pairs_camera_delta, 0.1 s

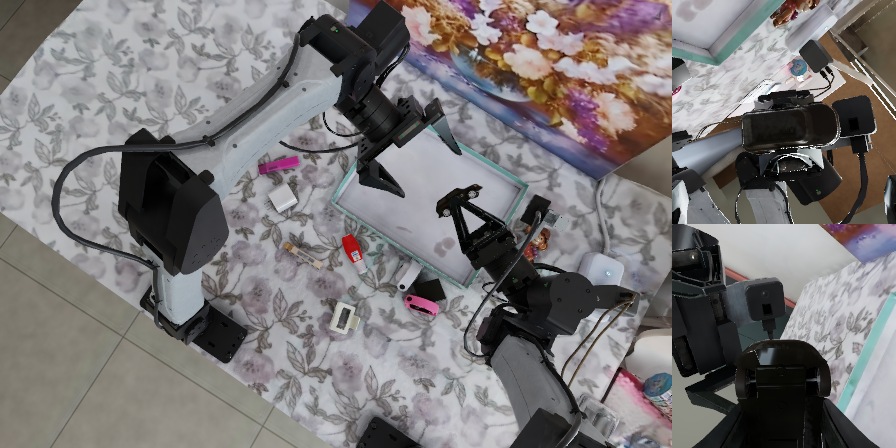R 188 -28 605, -56 -81 19, 41 -7 91, 35. L 128 -80 582, 71 60 37, 70 -54 -46, 98. Camera 769, -1 -19 -98

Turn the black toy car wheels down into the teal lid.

R: position x=-1 y=-1 z=-6 rotation rx=+1.6 ry=+0.3 rz=-0.6 grip=-35 | L: position x=+7 y=+5 z=-3 rotation rx=-4.8 ry=+0.0 rz=+0.0
